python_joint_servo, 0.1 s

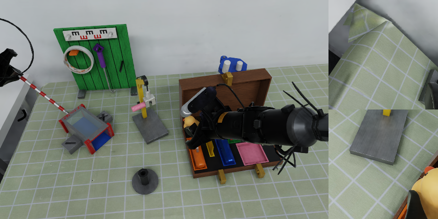R joints 34 109 -59 -56 -3 46, 395 -24 90, 54 47 -70, 69 -72 4, 37. L joints 28 128 -111 -37 44 2, 560 488 156, 68 -11 -72, 45 -72 54, 10. Camera 18 34 588, 66 3 -75, -1 -100 -5
right.servo_j([0.600, 1.906, -1.037, -0.974, -0.059, 0.796])
right.gripper.move(0.037)
left.servo_j([0.481, 2.240, -1.932, -0.639, 0.769, 0.032])
left.gripper.move(0.010)

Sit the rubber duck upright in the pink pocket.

right.servo_j([0.512, 1.851, -0.958, -1.062, -0.118, 0.842])
right.gripper.move(0.033)
left.gripper.move(0.000)
